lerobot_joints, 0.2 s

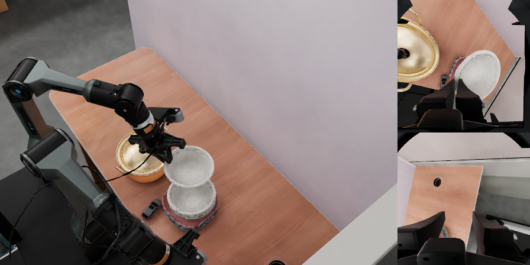R joints -78 72 -47 21 51 -6, 121 -400 148, 37 -26 -89, -92 -21 -32, 59. L joints -50 92 -76 -3 59 -80, 249 -124 180, 20 -28 -94, 51 -79 35, 8. Camera -38 -667 1086, 36 49 -79, 81 -59 0
{"right_j1.pos": -78.2, "right_j2.pos": 72.4, "right_j3.pos": -46.9, "right_j4.pos": 21.5, "right_j5.pos": 50.6, "right_j6.pos": -6.4, "right_grip.pos": 59, "left_j1.pos": -50.5, "left_j2.pos": 92.1, "left_j3.pos": -76.0, "left_j4.pos": -3.3, "left_j5.pos": 58.7, "left_j6.pos": -80.1, "left_grip.pos": 8}

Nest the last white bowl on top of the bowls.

{"right_j1.pos": -78.2, "right_j2.pos": 72.4, "right_j3.pos": -46.9, "right_j4.pos": 21.5, "right_j5.pos": 50.5, "right_j6.pos": -6.3, "right_grip.pos": 60, "left_j1.pos": -53.1, "left_j2.pos": 94.5, "left_j3.pos": -77.1, "left_j4.pos": -3.2, "left_j5.pos": 57.5, "left_j6.pos": -80.5, "left_grip.pos": 6}
